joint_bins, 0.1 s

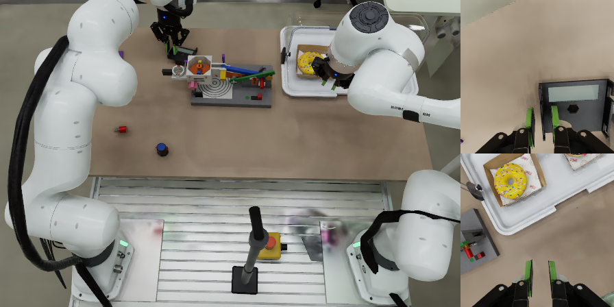R joints -109 40 142 -144 -39 118 85, 403 -242 201, 26 -5 -96, -46 -88 -8, 25. L joints -9 42 -5 -69 3 100 4, 666 254 26, -24 7 -97, -28 -96 0, 26. Camera -208 25 1051, 42 1 -91, 2 -100 0

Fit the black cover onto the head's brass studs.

128 128 128 128 128 128 128 73 128 129 128 129 128 127 129 67
